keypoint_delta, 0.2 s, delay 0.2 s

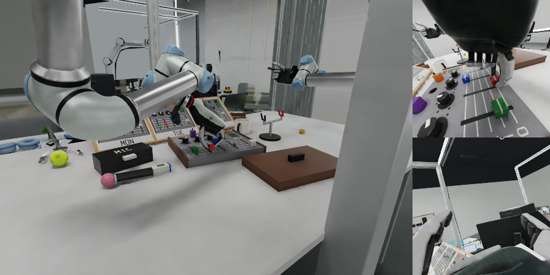R 475 3 1702, -92 -37 9, -2 27 96, 94, tips 37 78 213, 34 190 206, 11 102 144, -14 105 142, -31 108 141. L 22 332 901, 0 100 1, 92 -1 39, 23, tips -29 99 210, -31 137 210, -14 98 148, 10 103 143, 26 109 141. Camera 398, 0 31 95, 100 0 0

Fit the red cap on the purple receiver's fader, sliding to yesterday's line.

R500500500500499496500501504i500500500m500500500r500500500 L500507498480500490521500507t500500500
